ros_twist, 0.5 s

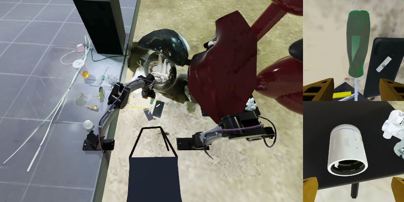R 164 -628 90, 88 -18 -45, -18 -98 4, 78. L 397 -28 -66, -7 -25 -96, -21 -94 26, 47. Camera -136 -27 896, 46 -1 -89, -2 -100 1

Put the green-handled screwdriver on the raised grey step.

right_twist: {linear: {x: 0.000, y: 0.000, z: 0.001}, angular: {x: 0.00, y: 0.00, z: 0.00}}
right_gripper: {position: 0.078}
left_twist: {linear: {x: -0.003, y: -0.017, z: -0.045}, angular: {x: 0.00, y: 0.00, z: 0.01}}
left_gripper: {position: 0.048}
